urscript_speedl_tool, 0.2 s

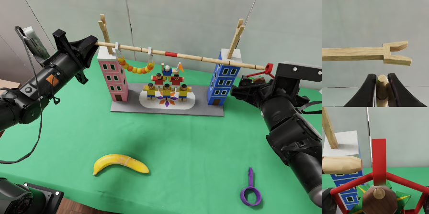R 252 431 324, 16 48 86, 98 1 -19, 78. L -176 384 416, 53 0 85, 0 -100 0, 10. Camera 724, 0 86 51, 100 0 0

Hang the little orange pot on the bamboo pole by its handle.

speedl(in_tool([0.007, -0.021, -0.004, -0.01, -0.03, 0.01]), a=5) # right
rq_move(160) # right
speedl(in_tool([0.000, 0.000, 0.000, 0.00, 0.00, 0.00]), a=5) # left
rq_move(255) # left
